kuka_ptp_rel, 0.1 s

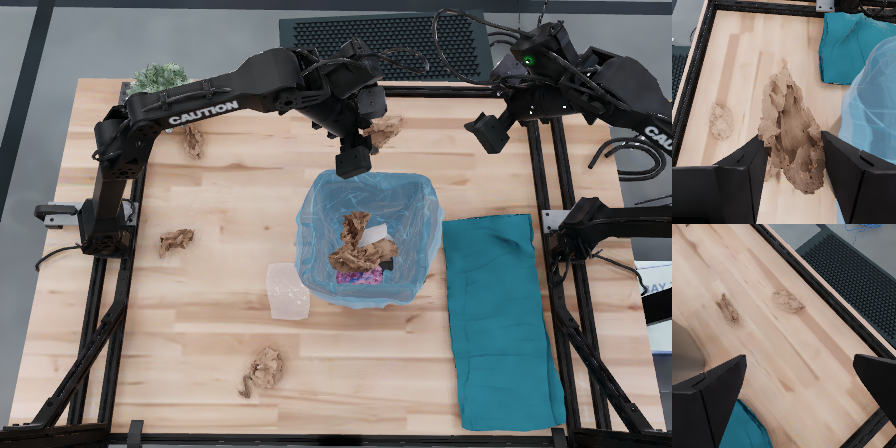R joints -39 63 67 -59 -1 -1, 176 -246 249, 36 45 -82, 78 -62 0, 79. L joints 18 117 120 -58 7 9, 125 -50 236, 5 -57 -82, -100 -10 1, 36. Camera -298 11 1019, 32 0 -95, 1 -100 1

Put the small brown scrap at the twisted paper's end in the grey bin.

R: GRIP(79.4)
L: PTP_REL {A1 -1.34, A2 -0.57, A3 0.58, A4 -0.57, A5 0.05, A6 -0.06}
L: GRIP(0.0)
